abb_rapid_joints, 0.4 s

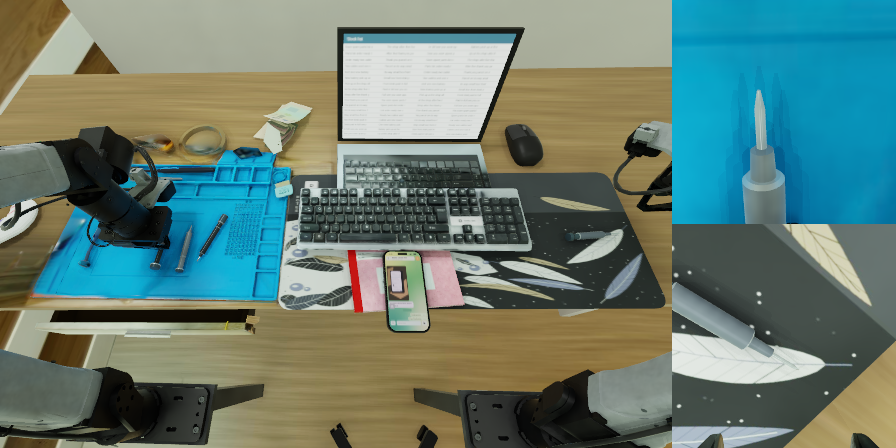R joints -34 111 97 -70 -1 -76, 328 -516 124, 10 -5 -99, 67 -73 10, 37. L joints 9 99 57 -48 0 9, 279 344 16, 0 0 -100, 0 -100 0, 9. Camera 56 -5 551, 45 2 -89, 2 -100 -1
T_ROB_R: MoveAbsJ [-33.6,110.8,96.9,-69.8,-0.7,-76.1], vmax, fine, tool0;
T_ROB_R: g_MoveTo 37.4;
T_ROB_L: MoveAbsJ [9.0,99.4,56.7,-47.6,-0.2,9.1], vmax, fine, tool0;
T_ROB_L: g_MoveTo 9.0;

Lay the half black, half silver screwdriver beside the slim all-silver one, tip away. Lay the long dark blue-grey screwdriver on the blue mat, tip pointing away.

T_ROB_R: MoveAbsJ [-34.6,113.9,99.5,-75.2,0.2,-64.2], vmax, fine, tool0;
T_ROB_R: g_MoveTo 38.3;
T_ROB_L: g_MoveTo 0.0;
